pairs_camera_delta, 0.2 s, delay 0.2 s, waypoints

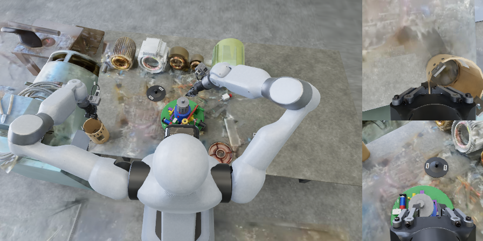R 39 -150 1200, -45 16 88, 54 -74 41, 35. L -498 -8 1302, -1 47 89, -17 87 -46, 4. Camera 1291, 1 -46 -89

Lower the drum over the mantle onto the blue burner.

R: position x=+66 y=-29 z=+84 rotation rx=-1.1 ry=+2.4 rz=+11.1 grip=+1 | L: position x=+0 y=+0 z=+0 rotation rx=+0.1 ry=-0.3 rz=+0.2 grip=-4
